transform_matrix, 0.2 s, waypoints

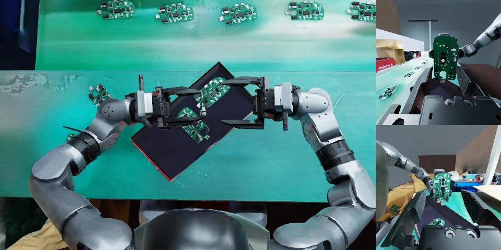R 247 -46 177, 1 98 22, 100 -1 -2, 65. L 246 7 156, 6 -97 22, -100 -6 2, 43. Camera 154 -2 849, 8 4 -100, 0 -100 -4
right matrix: 0.020 1.000 0.012 0.247 -0.221 -0.007 0.975 -0.046 0.975 -0.022 0.221 0.177; gripper: 0.065
left matrix: 0.003 -0.998 0.058 0.246 0.216 -0.056 -0.975 0.007 0.976 0.015 0.215 0.156; gripper: 0.043

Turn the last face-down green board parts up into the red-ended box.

right matrix: 0.027 1.000 -0.008 0.245 -0.208 0.014 0.978 -0.019 0.978 -0.025 0.209 0.175; gripper: 0.066
left matrix: -0.001 -0.999 0.048 0.245 0.217 -0.047 -0.975 0.006 0.976 0.010 0.216 0.156; gripper: 0.032
